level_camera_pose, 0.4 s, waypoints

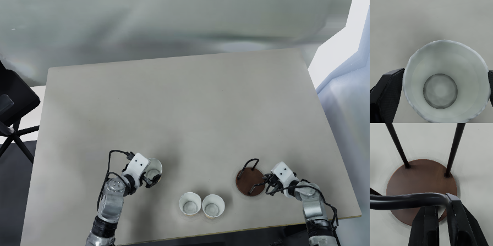R 255 970 301, -56 64 53, 68 -1 73, 6. L -126 910 317, 49 64 59, 77 0 -64, 71. Camera 1042, -2 88 47, 100 2 0
R564743325444564553568499573006 L469727329549564559577500436071

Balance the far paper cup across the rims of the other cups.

R564743325444564553568499573000 L497713311568564536548499412069
